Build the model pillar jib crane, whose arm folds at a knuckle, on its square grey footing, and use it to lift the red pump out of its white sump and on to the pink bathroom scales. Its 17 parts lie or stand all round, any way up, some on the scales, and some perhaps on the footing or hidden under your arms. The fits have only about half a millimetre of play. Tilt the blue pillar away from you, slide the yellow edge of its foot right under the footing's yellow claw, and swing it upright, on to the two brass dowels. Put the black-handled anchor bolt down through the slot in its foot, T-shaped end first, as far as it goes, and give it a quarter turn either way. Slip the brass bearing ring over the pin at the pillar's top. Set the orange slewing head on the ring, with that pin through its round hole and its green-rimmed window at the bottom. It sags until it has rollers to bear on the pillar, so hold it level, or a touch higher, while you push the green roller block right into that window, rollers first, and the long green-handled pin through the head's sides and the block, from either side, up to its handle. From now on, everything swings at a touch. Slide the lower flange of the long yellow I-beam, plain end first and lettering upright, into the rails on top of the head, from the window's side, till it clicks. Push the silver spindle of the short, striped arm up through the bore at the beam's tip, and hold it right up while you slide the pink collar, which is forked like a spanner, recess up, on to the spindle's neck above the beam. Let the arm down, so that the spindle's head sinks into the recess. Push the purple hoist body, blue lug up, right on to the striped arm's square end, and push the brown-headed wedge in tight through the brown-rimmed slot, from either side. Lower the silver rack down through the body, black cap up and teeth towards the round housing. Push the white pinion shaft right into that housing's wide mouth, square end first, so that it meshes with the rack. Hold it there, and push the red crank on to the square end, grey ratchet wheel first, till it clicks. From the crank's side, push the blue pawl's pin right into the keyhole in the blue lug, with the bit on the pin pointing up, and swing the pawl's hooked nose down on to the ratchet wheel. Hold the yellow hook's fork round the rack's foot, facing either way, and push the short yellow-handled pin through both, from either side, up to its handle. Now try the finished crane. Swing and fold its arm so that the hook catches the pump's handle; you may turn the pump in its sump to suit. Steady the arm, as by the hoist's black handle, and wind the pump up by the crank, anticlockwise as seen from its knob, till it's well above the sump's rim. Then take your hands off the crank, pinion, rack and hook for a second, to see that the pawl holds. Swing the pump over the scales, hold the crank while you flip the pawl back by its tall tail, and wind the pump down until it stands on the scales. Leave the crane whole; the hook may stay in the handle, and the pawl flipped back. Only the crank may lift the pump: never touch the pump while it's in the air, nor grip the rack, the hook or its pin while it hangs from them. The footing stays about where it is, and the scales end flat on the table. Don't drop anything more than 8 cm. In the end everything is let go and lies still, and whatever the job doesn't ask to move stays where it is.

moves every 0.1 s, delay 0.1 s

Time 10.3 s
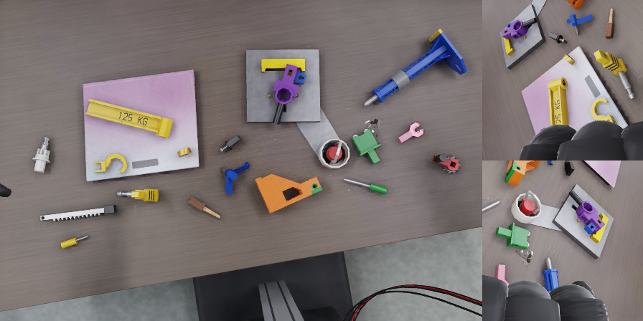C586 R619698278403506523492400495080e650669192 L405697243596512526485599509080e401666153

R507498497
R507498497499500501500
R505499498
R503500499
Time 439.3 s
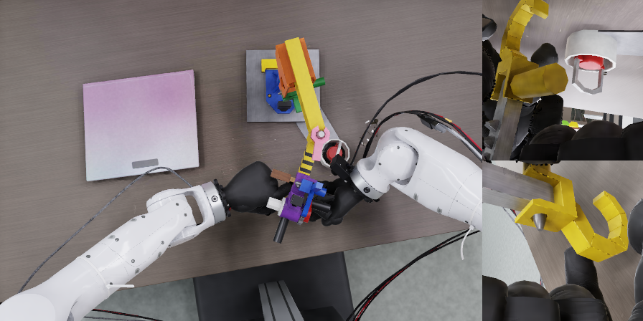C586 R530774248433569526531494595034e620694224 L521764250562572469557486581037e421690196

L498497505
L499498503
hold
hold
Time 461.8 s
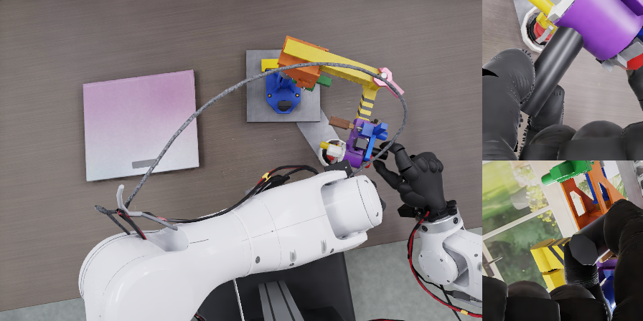C586 R568744269407512535471535411021e645687195 L546738254465580548583551476013e472640223

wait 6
R500500500500500500493
R500500500500500500493
hold
hold
hold
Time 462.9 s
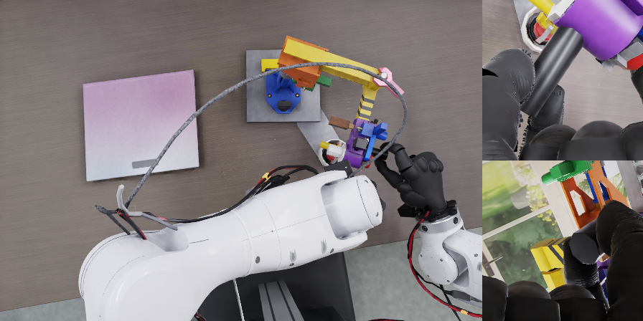C586 R568744269407512535471535411016e645687195 L546738254465580548583551476013e472640223

hold
R500500500500500500486
R500500500500500500486
R500500500500500500489
R500500500500500500489
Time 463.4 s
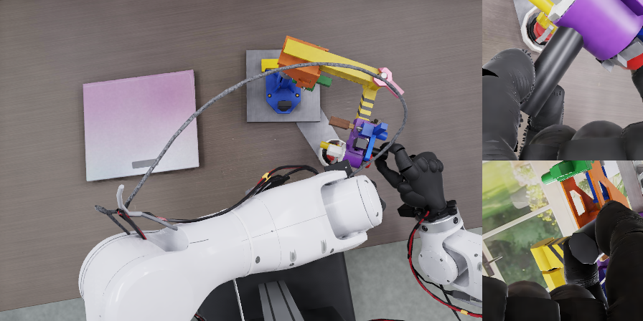C586 R568743269407511535471536411015e645687195 L546738254465580548583551476013e472640223

R500500500500500500489
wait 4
R500497503
R500493507
R500489508
R501486508
R501484506
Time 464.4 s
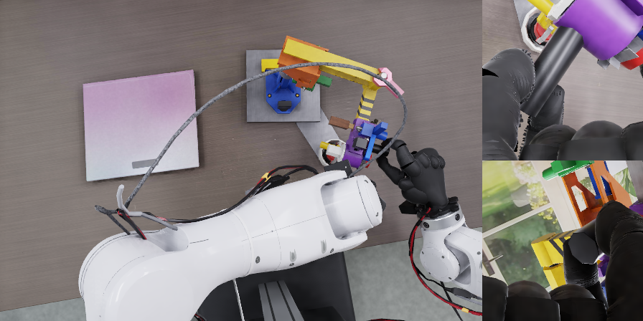C586 R568741271407512535471535411015e645686195 L546738254465580548583551476013e472640223

R501482504
R500483501
R499483499
R498484496
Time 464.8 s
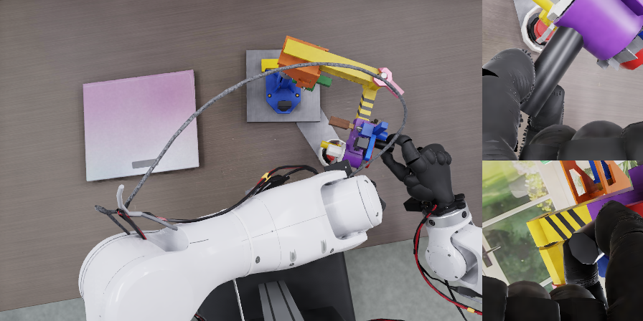C586 R569735272407512535471535411015e647682194 L546738254465580548583551476013e472640223

R497484494
R497486492
R496488491
R495490489
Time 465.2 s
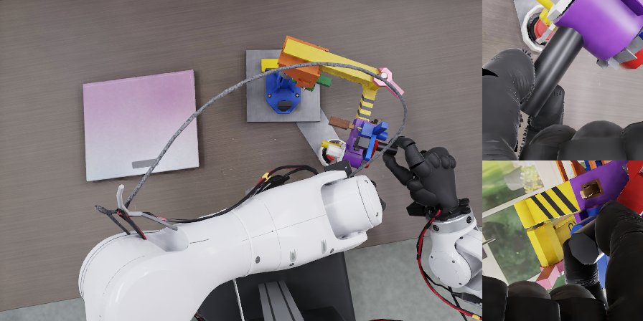C586 R568730270407512535471536411015e649678192 L546738254465580548583551476013e472640223

R495492486
R495494484
R494497484
R494500484
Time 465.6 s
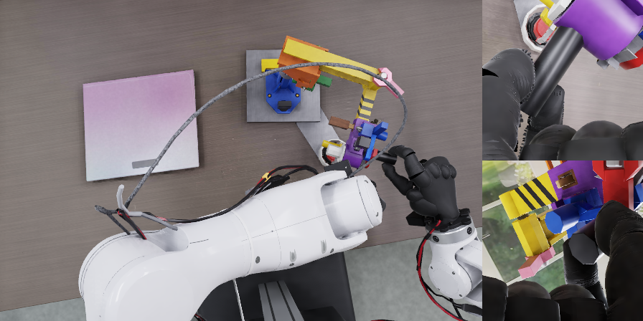C586 R567727265407512535471536411015e649676190 L546738254465580548583551476013e472640223

R494502484
R494505485
R494508485
R495511486
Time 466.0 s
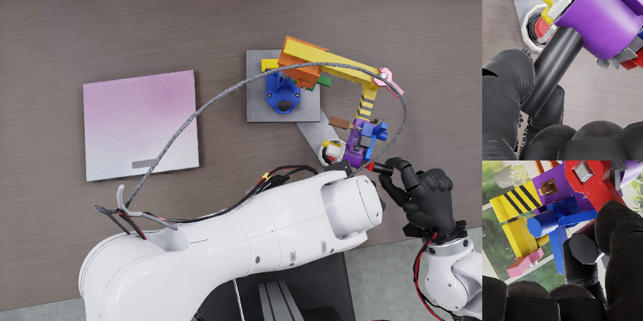C586 R565728260407511535471536412015e649677190 L546738254465580548583551476013e472640223

R495513487
R496514490
R497516492
R497517495e498513496
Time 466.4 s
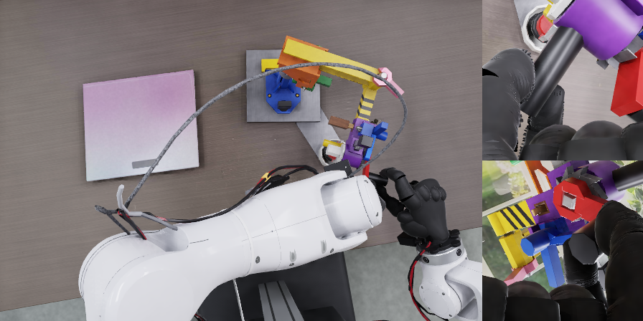C586 R564732256407511535471536411015e649680190 L546738254465580548583551476013e472640223

R498517497e498513495
R499516500
R500515502
R501513505
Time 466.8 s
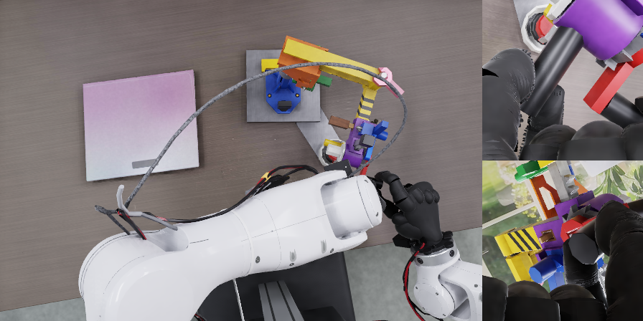C586 R563739255407512535471535411015e647685190 L546738254465580548583551476013e472640223

R501513507
R501511509
R502510511
R502508512
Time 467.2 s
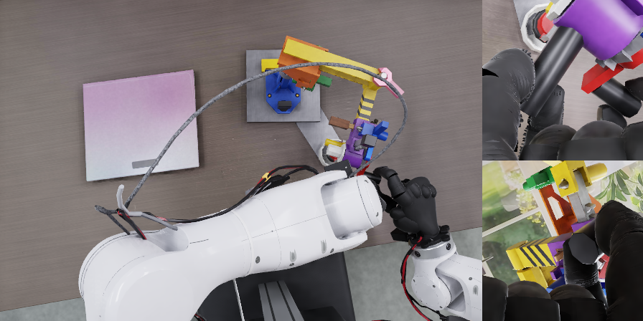C586 R564743258407511535471536411015e646688191 L546738254465580548583551476013e472640223

R503506513
R503503514e499505496
R503502514e500504496
R502500508
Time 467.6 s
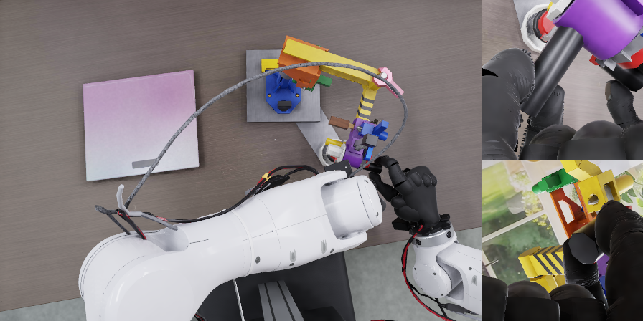C586 R566746263407512535471535411015e645690191 L546738254465580548583551476013e472640223

R502499507
R502498508
R502497509
R502497507
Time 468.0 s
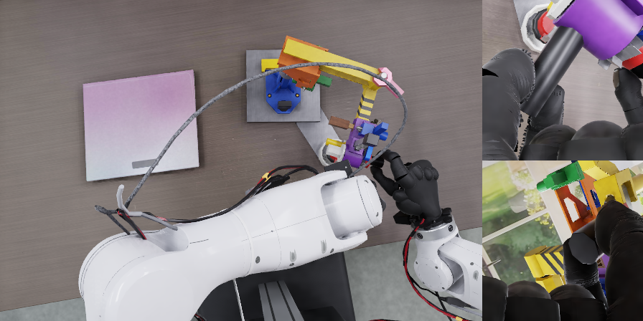C586 R566745266407511535471535411015e645690191 L546738254465580548583551476013e472640223

R502496508
R502494510
R502495507
R501497503
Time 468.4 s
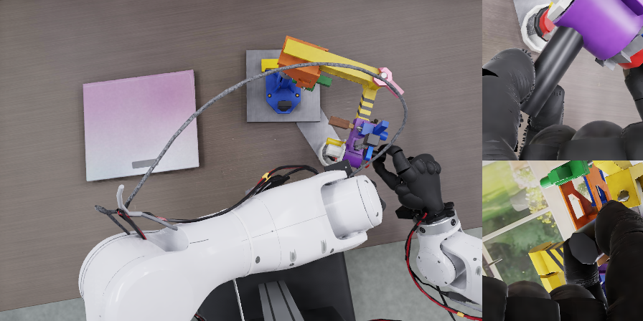C586 R567744269407512535471535411015e645690191 L546738254465580548583551476013e472640223

hold
hold
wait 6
R499500500500499500514
R499500500500499500508
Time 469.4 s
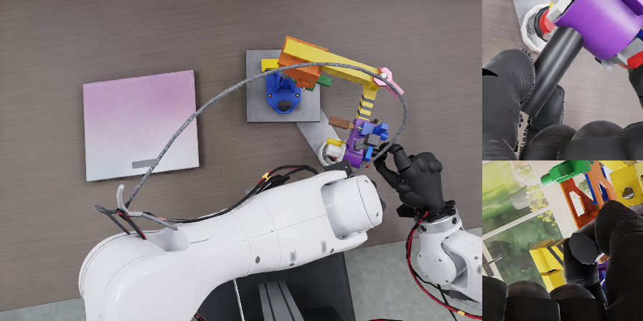C586 R567744269407512535471535411015e645689191 L546738254465580548583551476013e472640223

hold
hold
hold
hold
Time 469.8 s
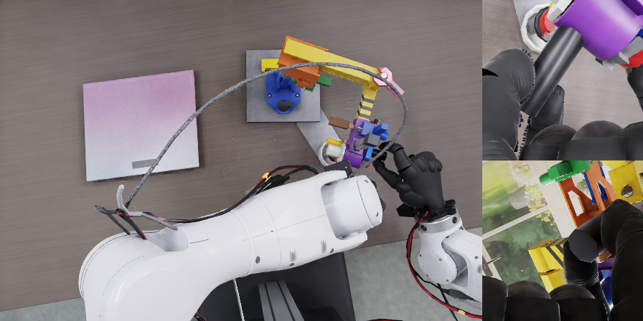C586 R567743269407511534472536411018e645689191 L546738254465580548583551476013e472640223

R500501499499500500524
R500502499499501500524
R501502499499501500511
hold
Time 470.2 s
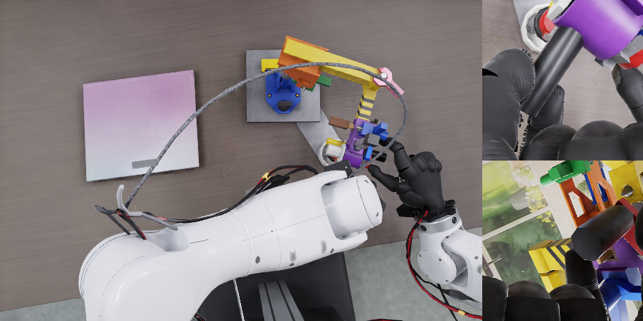C586 R567744269407512534472535411040e645689191 L546738254465580548583551476013e472640223

hold
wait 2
R505497497
R510493494
R511493494
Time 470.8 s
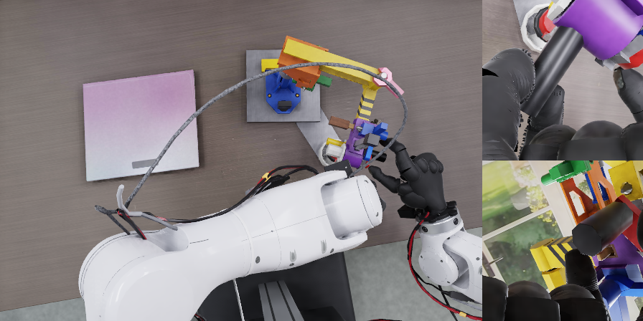C586 R568743268407512535471535411040e646688191 L546738254465580548583551476013e472640223

R509496495
R507497495
R506497496
R505497496
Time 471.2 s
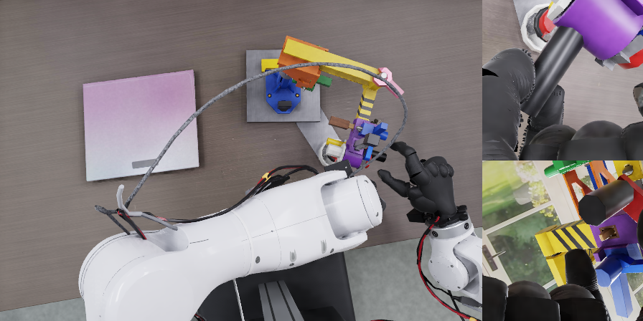C586 R572741267407512535471535411040e647684190 L546738254465580548583551476013e472640223

R506497496
R505498496
R503499498
hold
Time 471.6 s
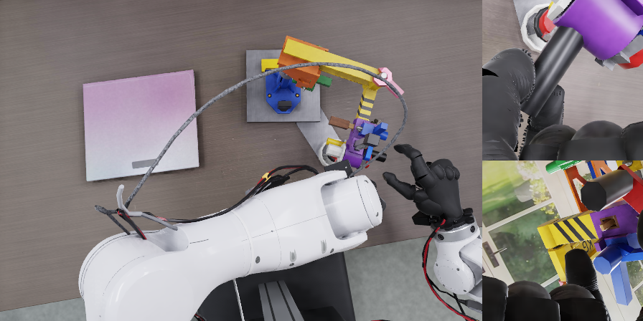C586 R574739265407512535471535411040e648682189 L546738254465580548583551476013e472640223

hold
hold
hold
hold
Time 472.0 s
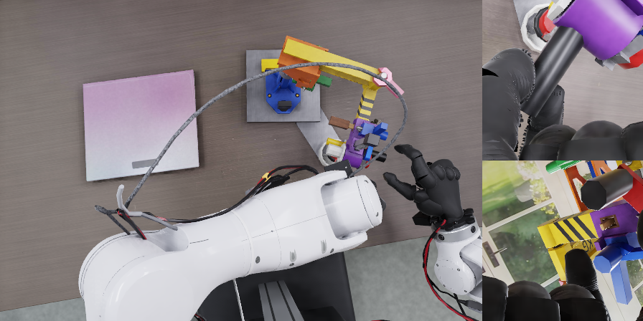C586 R574739265407512535471535411040e648682189 L546738254465580548583551476013e472640223

hold
hold
hold
hold
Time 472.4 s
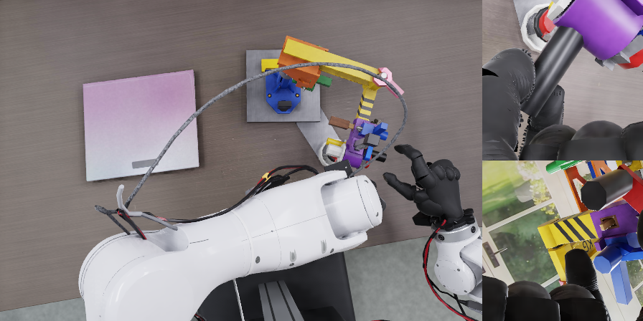C586 R574739265407512535471535411040e648682189 L546738254465580548583551476013e472640223

hold
hold
hold
hold
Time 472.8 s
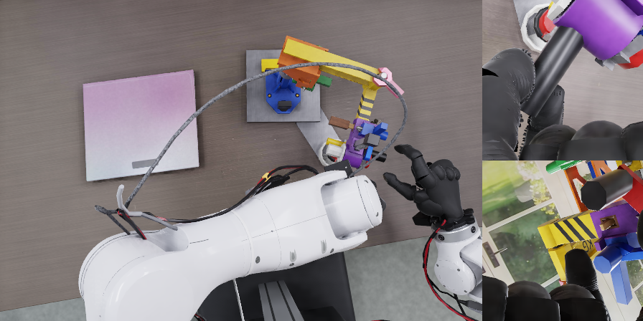C586 R574739265407512535471535411040e648682189 L546738254465580548583551476013e472640223

hold
hold
L494500495500503499490
L487500491500505499490
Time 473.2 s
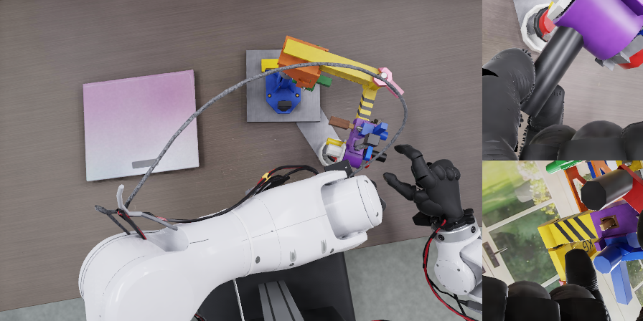C586 R574739265407512535471535411040e648682189 L546738254466580549583550475013e471640223

L478500487500508500490
L473500485500510500490
L469500485500510500490
L468500485500510500490
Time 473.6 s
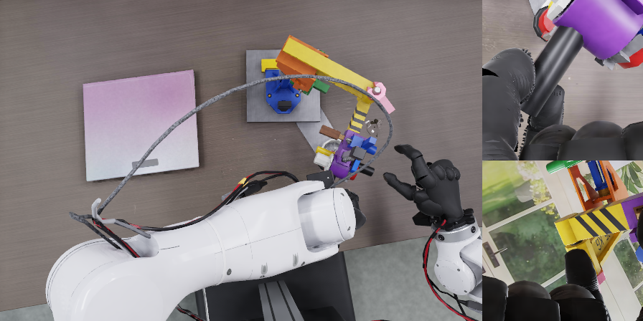C586 R574739265407512535471535411040e648682189 L537738249472580553579550466013e462637221

L467500487500510500490
L467500489499510500490
R492501494501493496500 L466500492499509500490
R484502489502487492500 L465500493500509500490
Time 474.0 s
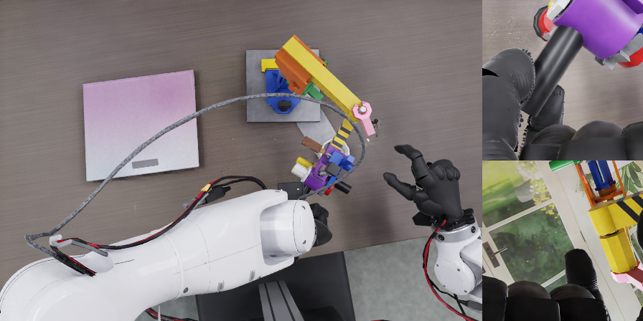C586 R573740264406513533473535410040e648682189 L524738244481580557573550454013e452633216

R481503489503485490500 L465500495500509500490
R479502490504484489500 L465500496500509500490
R479502492504485488500 L465500499500509500490
R479501493505485488500 L465501500500509500490
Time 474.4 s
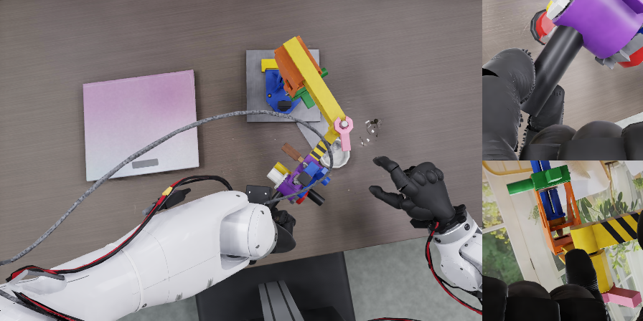C586 R565741259404526512499540409040e649680189 L510738243490580559566550444013e442630211

R477500493506485488500 L465501503500508500490
R476500495507486488500 L465500504499508500490
R475499495508487488500 L464500506499508500490
R474499495509488488500 L464500509500508500490
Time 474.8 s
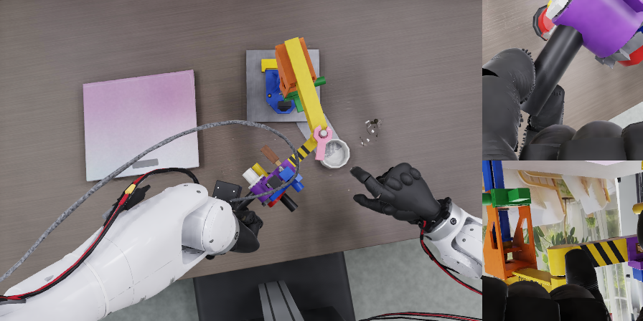C586 R555743255410543495527545415040e649679191 L497739244499580560558549435013e436628205

R474499495510488488500 L465501511500508501490
R473499496510488488500 L466501512500508501490
R473499497511490487500 L466501514500508500490
R472498497512491488500 L466501515500508500490
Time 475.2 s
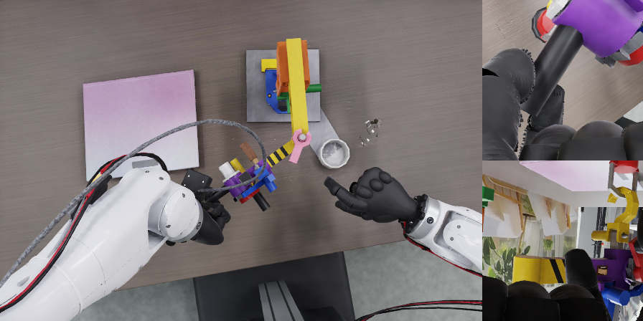C586 R545745252422561486550547427040e647681193 L484739248507580559548549428013e431628202

R471498496513491488500 L468501517500507500490
R471498497513491488500 L469501517500507500490
R470498498514492489500e492517507 L469501519500508500490
R470498499515493490500e490520508 L469501521500508500490
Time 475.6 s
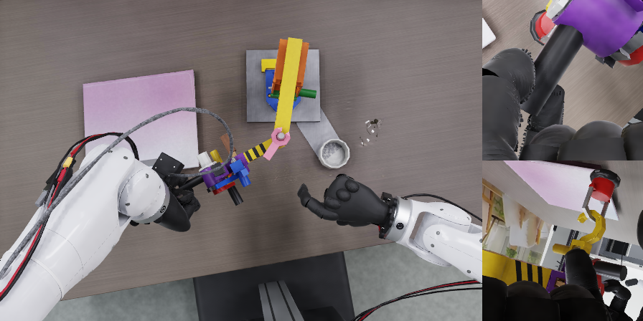C586 R534746250437577490567548444040e645685197 L472739255515580558539549422013e429630202

R469499498515494491500 L471501523500507500490
R469500499516495491500 L472501524500507501490
R468500499517496491500 L474501525501508501490
R468501499517496492500 L475501526501508500490
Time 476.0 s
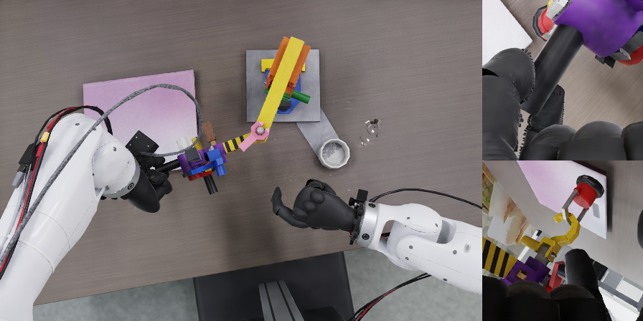C586 R522747249450587504579547461040e640693201 L461739263522580555529549418013e430635205

R467500500517497494500 L476502527500508500490
R467501501518498494500 L476502529500508501490
R467502501519499495500 L480501527500506501490
R467502502519499496500 L482501524501505501490
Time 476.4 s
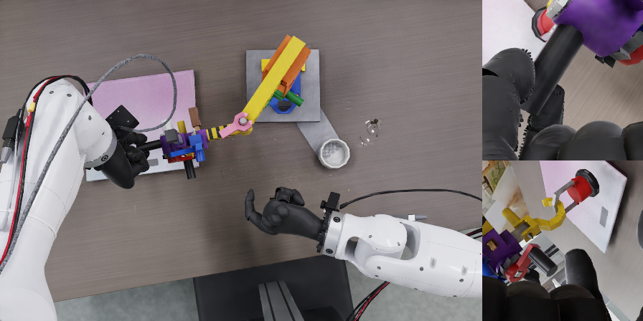C586 R510748250459588526585547476040e632701206 L452739274529580552518549415013e433642211

R468503502518500497500 L487502519501504500490
R468503504519501498500 L490502515500503500490
R467504504519501500500 L494501508
R467505504518501501500 L497501504
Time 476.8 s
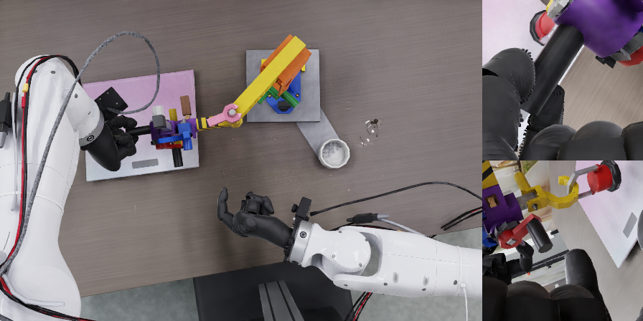C586 R497748252463578550587548490040e620710210 L447739280532580550513549414013e437648215

R467507506518502501500
R467506507518502502500e463523498
R480505504511502502500e477515496
R484505505508502503500
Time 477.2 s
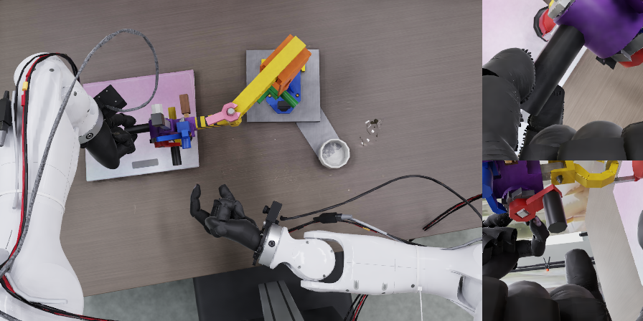C586 R484750254463562569586551501040e607718211 L447739281532580550513549414013e437649215

R483502507511502503500
R482504505510502503500
R487503504507501502500
R490503504505501501500
